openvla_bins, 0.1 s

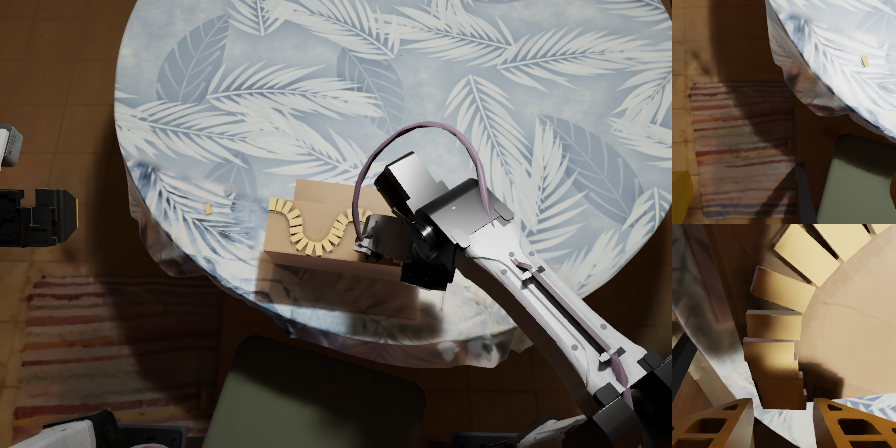R 133 54 787, 7 23 97, 28 -94 21, 27. L -381 -16 655, 0 -9 100, 100 3 0, 94. Camera 910, 0 -37 -93

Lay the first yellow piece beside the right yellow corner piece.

129 127 123 132 126 129 72 128 128 128 128 128 128 255
